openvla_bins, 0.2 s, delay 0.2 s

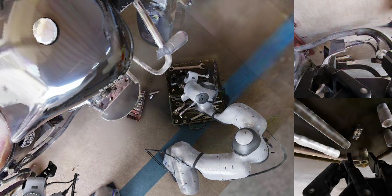R 183 -155 1402, -32 -46 83, -86 50 -5, 36. L -488 326 998, -25 -32 91, -86 51 -6, 88. Camera 1399, 1 -10 -100

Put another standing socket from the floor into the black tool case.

128 128 128 128 128 128 105 128 128 128 128 128 128 254
